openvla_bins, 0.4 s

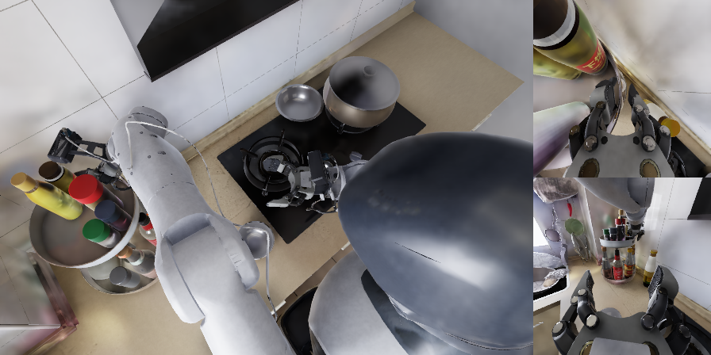R -3 11 713, -98 -1 -21, -8 -90 43, 101. L -409 -18 759, -69 24 68, 11 -90 43, 18. Camera 980, 0 -43 -90

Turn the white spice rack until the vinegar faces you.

128 128 128 128 128 128 211 142 132 124 128 143 158 0
